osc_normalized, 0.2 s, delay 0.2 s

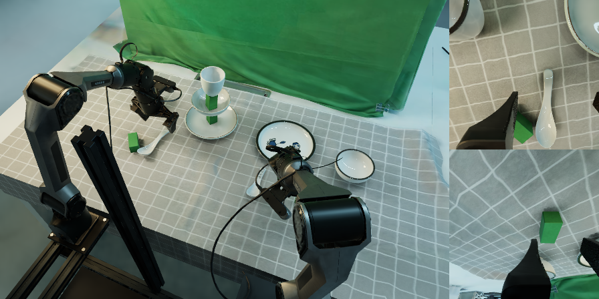R 278 -236 78, 35 -23 -91, 52 85 -2, 57. L 362 243 72, 16 -4 -99, -16 -99 1, 99. Camera -255 -230 875, 58 23 -78, 38 -92 0

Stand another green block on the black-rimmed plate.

[0.020, -0.011, -0.090, 0.000, 0.000, 0.000, -0.17, 0.000, 0.000, 0.000, 0.000, 0.000, 0.000, -0.99]
